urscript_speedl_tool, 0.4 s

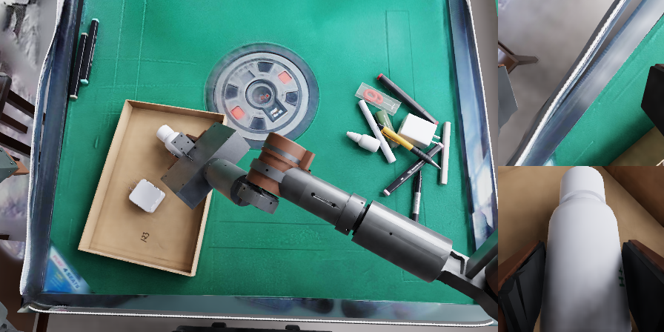R -150 719 210, -52 72 46, 67 1 74, 40. L -464 666 136, 0 96 26, 77 -17 61, 72. Camera 758, -3 97 24, 100 3 0

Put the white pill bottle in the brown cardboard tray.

speedl(in_tool([-0.007, 0.000, 0.008, 0.00, 0.00, 0.00]), a=5) # right
rq_move(255) # right
speedl(in_tool([0.000, 0.000, 0.000, 0.00, 0.00, 0.00]), a=5) # left
rq_move(0) # left
